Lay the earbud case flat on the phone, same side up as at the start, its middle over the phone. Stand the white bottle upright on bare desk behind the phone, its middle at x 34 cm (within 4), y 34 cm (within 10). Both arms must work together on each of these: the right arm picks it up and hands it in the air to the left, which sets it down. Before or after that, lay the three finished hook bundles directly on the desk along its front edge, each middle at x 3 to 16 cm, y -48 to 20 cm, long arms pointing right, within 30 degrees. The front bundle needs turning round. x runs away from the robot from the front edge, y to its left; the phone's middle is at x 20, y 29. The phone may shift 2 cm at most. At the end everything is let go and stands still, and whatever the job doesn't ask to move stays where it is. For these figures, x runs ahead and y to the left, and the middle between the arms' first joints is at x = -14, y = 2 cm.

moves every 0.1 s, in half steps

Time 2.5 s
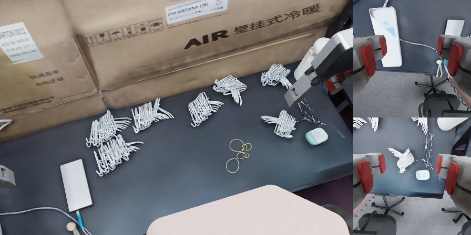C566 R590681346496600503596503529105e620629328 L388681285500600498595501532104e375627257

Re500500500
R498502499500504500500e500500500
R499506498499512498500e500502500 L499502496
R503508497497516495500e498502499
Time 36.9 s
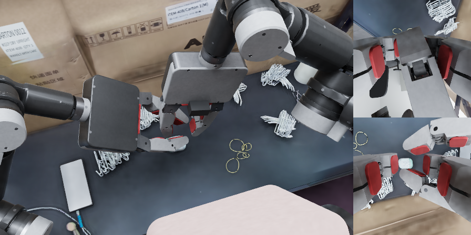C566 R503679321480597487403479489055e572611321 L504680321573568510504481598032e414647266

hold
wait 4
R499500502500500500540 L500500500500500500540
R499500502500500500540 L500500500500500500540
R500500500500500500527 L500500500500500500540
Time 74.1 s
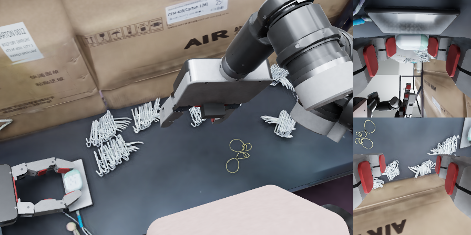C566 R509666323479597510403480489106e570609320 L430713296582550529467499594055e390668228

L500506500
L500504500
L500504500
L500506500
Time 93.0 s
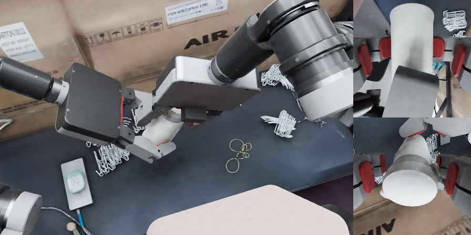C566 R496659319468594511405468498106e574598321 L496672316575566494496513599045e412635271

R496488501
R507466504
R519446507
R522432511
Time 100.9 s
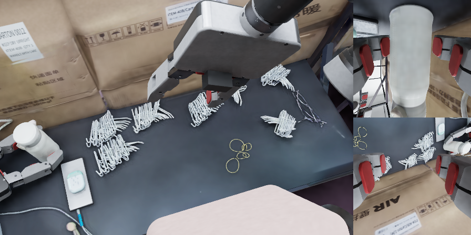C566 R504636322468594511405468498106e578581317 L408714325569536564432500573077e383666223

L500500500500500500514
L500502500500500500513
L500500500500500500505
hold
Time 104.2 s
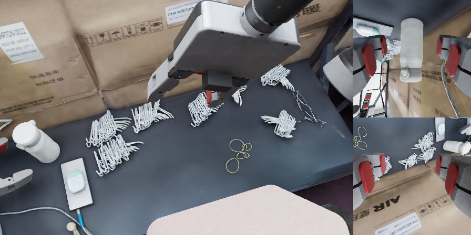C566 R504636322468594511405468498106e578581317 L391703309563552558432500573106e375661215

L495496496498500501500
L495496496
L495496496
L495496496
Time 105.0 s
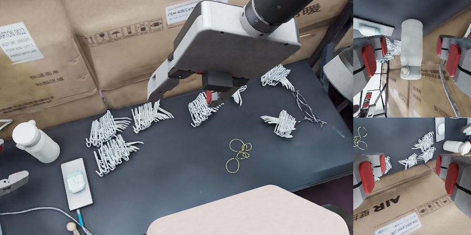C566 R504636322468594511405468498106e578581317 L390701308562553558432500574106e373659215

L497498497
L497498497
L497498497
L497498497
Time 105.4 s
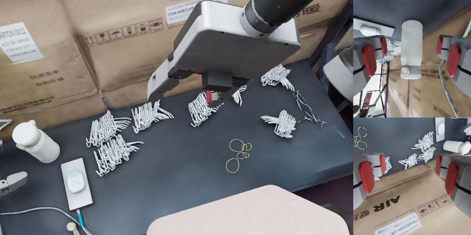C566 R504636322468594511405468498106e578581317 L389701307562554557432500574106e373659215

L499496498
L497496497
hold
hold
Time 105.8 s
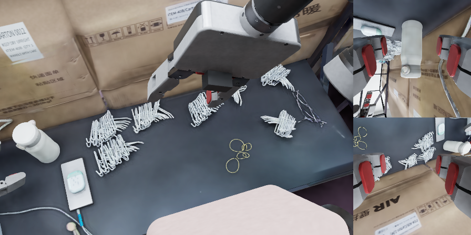C566 R504636322468594511405468498106e578582317 L389700306562554557432500574106e372659215

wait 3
R501502502e501502502
R509510511501496498500e506508508
R518522524501492496500e511516514
R527534535502488492500e515524519
R540544543503484490500e520530525
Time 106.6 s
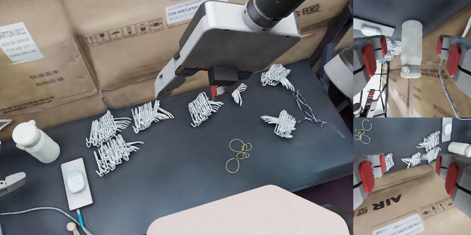C566 R508642328471595510404472490106e581585320 L389700306562554557432500574106e372659215

R551554548503482490500e527540529
R560566551501478488500e533546530
R568576551500476485500e535548529
R579582550501474484500e538552528
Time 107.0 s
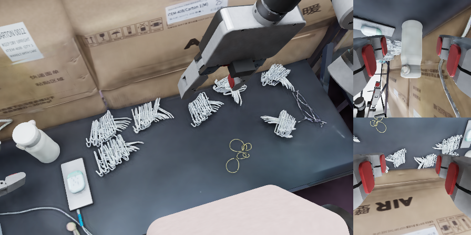C566 R519654337478597507405480475106e586593325 L389700306562554557432500574106e372659215

R587590546499472481500e540556526
R595594538497470480500e541558522
R602594530495470480500e546560520
R604594522493468481500e546558513
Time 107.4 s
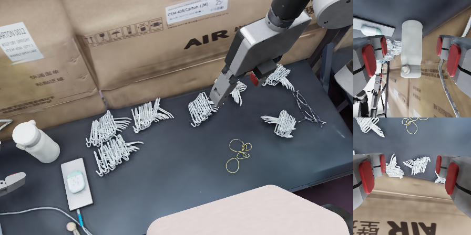C566 R542675346492600501413494450106e596607330 L389700306562554557432500574106e372659215

R607592512491468481500e547558510
R607588504491468481500e544554505
R602580498489470482500e543550502
R596572492488472484500e540544499
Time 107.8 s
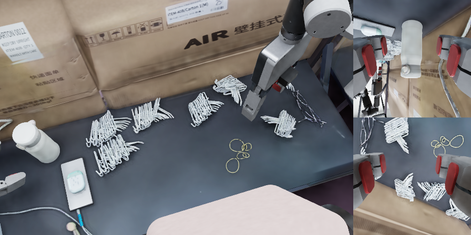C566 R563693346506600494428500431106e605617331 L389700306562554557432500574106e372659215

R589562488489474486500e538538499
R579550487489478488500e532532497
R564540487491482489500e524524497
R545528490494488492500e518518497
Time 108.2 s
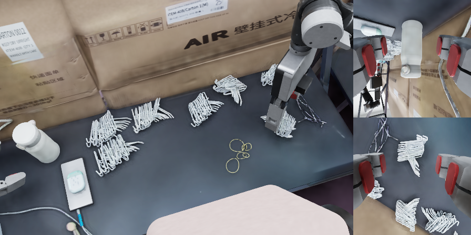C566 R578703344516598489439501420106e611624331 L389700306562554557432500574106e372659215

R527516493495492496500e511510497
R511506497e506504500
hold
hold
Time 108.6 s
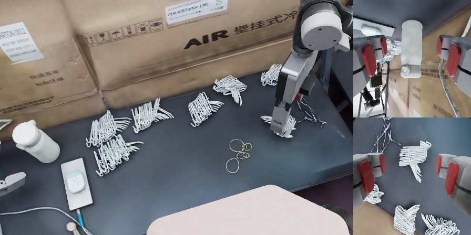C566 R581704343517598488442500419106e613625330 L389700306562554557432500574106e372659215

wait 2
R499508498502502501500
R499516498502504501500
R501512498
R501510496500502500500e493522494
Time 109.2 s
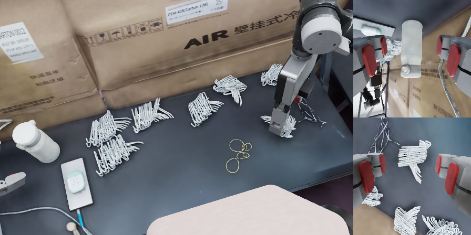C566 R581706343517598488440500420106e613627330 L389700306562554557432500574106e372659215

R501514496500504500500e493528494
R499512496
R501512496
R499516496500504500500
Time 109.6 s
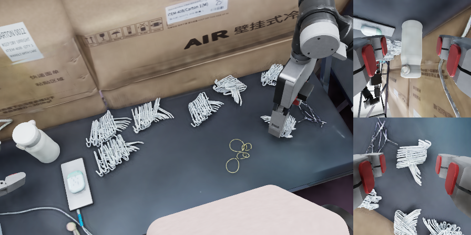C566 R581709342516598487439500421106e613630329 L389700306562554557432500574106e372659215

R501512498
R502512499
R502516499e496522493
R503518497e496526493
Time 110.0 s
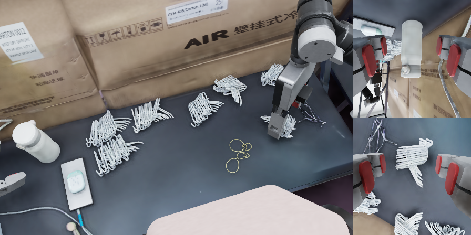C566 R582711342517598488437501422106e613633328 L389700306562554557432500574106e372659215

R502518494
R503518497
R503520497
R502520499
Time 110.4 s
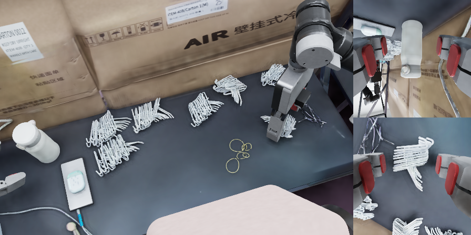C566 R582716341516598487437500422106e614636327 L389700306562554557432500574106e372659215

R505518497
R502510499
R502508499e495514494
R502512499e496518493
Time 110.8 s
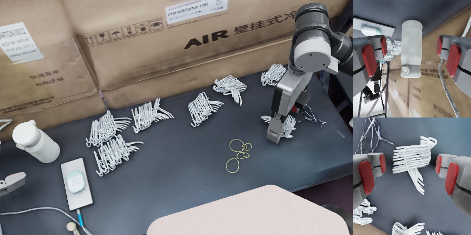C566 R583718341517598487437500422106e614639326 L389700306562554557432500574106e372659215

R499508498500500500460
R501502498500500500460
R500500500500500500460
R500500500500500500460
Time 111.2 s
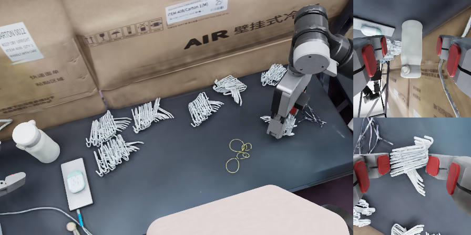C566 R583719341517598488438501422050e614640326 L389700306562554557432500574106e372659215

R500500500500500500460
R500500500500500500466
R500500500500500500466
R500500500500500500466
R500492500
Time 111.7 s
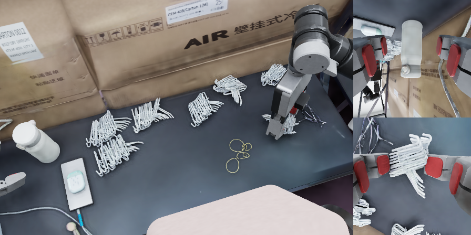C566 R583719341517598487438501422044e614640326 L389700306562554557432500574106e372659215

R500486500
R500482500
R500482500
R499482502
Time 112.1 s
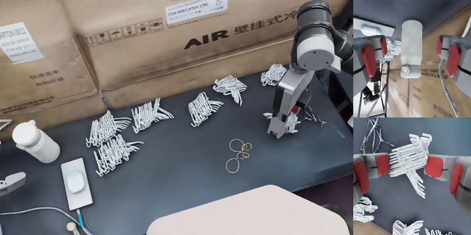C566 R583715341516598487438500422044e613638326 L389700306562554557432500574106e372659215

R499482502
R500482500
R500482500
R498490499
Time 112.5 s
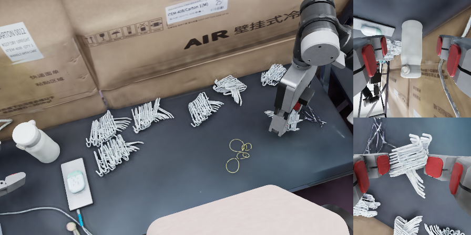C566 R583712341516598487438500422044e613636327 L389700306562554557432500574106e372659215

hold
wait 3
Re498500499
R496502501500496500490e498500499
R492502500499490502490e496502501
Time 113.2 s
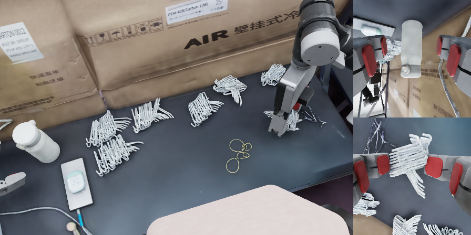C566 R582712341516598488438500421044e613636327 L389700306562554557432500574106e372659215

R488502497499484504490e494504498
R482504497497480503490e490504499
R478506496497476503490e488504499
R476506495498474506490e488506499
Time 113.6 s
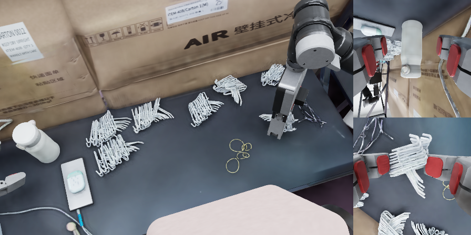C566 R578713340515598488453497412044e610637327 L389700306562554557432500574106e372659215

R473506494498470508490e487508496
R469506491496466507490e482508497
R465506490496462507490e480506498
R461506491495458509490e478506496
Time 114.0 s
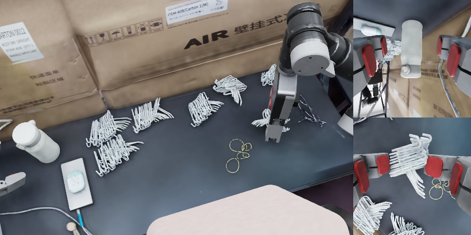C566 R573714339513599489474493404044e607638326 L389700306562554557432500574106e372659215

R459506490497456510490e478508496
R456506487497454510490e476508495
R452506486497450510490e474508495
R451506484497448510490e473508494
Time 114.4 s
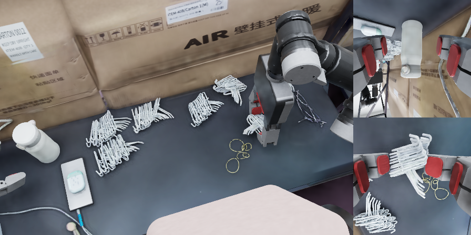C566 R562715336509599491515490402044e602640325 L389700306562554557432500574106e372659215

R449504483497446512490e475508493
R447502482499446512490e473508492
R445502480499444512490e473508492
R444502478499442512490e472508490
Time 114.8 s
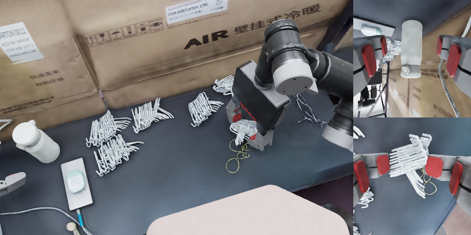C566 R551716332504600492555492417044e597642323 L389700306562554557432500574106e372659215

R442500477500442513490e472508490
R441498474500440513490e470508489
R441498474502440513490e470506489
R441496473502440513490e472506488
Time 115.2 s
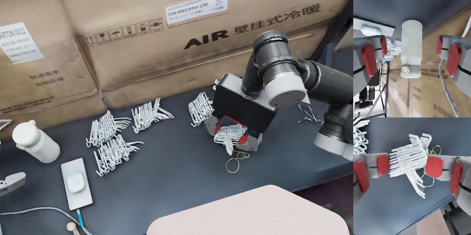C566 R539715327497600493587499450044e591644321 L389700306562554557432500574106e372659215

R441494473502440513490e470504487
R439492472504442514490e470504487
R440490470505442512490e470504487
R442490469507442512490e471504485
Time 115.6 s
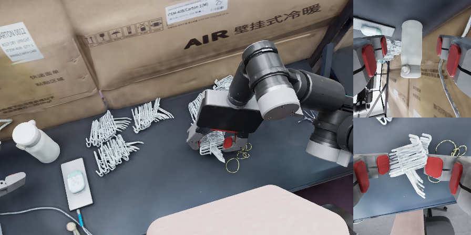C566 R526714321491599494599509493044e585644318 L389700306562554557432500574106e372659215

R444488469506442514490e475506486
R445486467506444514490e475504486
R447486468507446512490e475502486
R449484468509448513490e475500486
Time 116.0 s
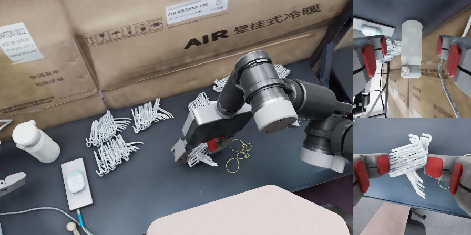C566 R515711314483598494592518535044e579645316 L389700306562554557432500574106e372659215

R450484471509450513490e477502487
R453484470509452513490e477500487
R455482470509454513490e479500488
R458482473509456511490e479498488
